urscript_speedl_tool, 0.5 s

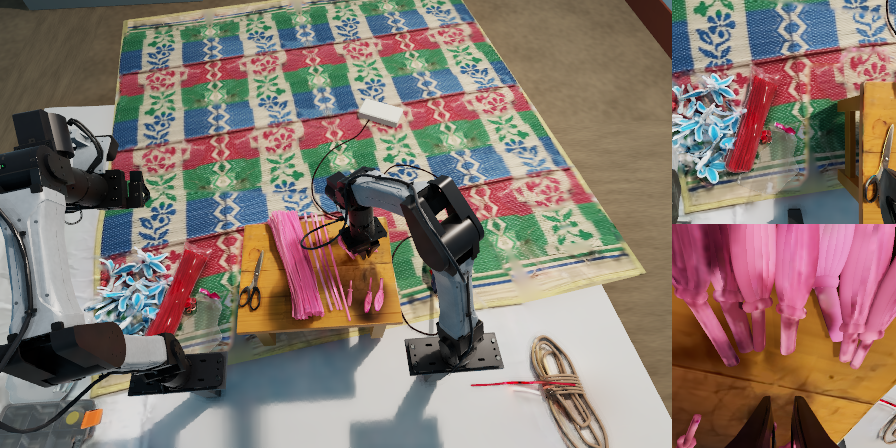R 60 894 435, 10 98 -18, 92 -2 39, 12. L -429 613 425, -3 89 46, 100 0 8, 98. Camera 1186, -1 86 51, 100 1 0

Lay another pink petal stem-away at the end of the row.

speedl(in_tool([0.015, 0.001, 0.002, 0.07, -0.05, 0.09]), a=5) # right
rq_move(225) # right
speedl(in_tool([0.000, 0.000, 0.000, 0.00, 0.00, 0.00]), a=5) # left
rq_move(0) # left
